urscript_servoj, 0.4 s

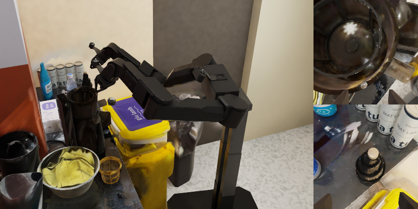R joints -56 31 -7 -66 -11 -3 81, 713 -540 218, 63 -32 -71, -44 -90 1, 62. L joints 109 -14 -89 78 95 25 -70, 678 -28 357, 50 -27 -83, -62 -77 -12, 36. Torso joints 20. Base. Camera 626 1447 1262, -12 -82 -56, -99 15 0
servoj([-0.9741, 0.5438, -0.1213, -1.1524, -0.1857, -0.0503, 1.4139]) # right
rq_move(97) # right
servoj([1.9049, -0.2421, -1.5518, 1.3559, 1.6562, 0.4328, -1.2214]) # left
rq_move(163) # left
set_torso([0.020])
set_base([0.000, 0.000, 0.0000])

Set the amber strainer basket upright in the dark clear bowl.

rq_move(99) # right
servoj([1.9102, -0.3932, -1.5515, 1.6023, 1.6567, 0.5118, -1.2124]) # left
rq_move(158) # left
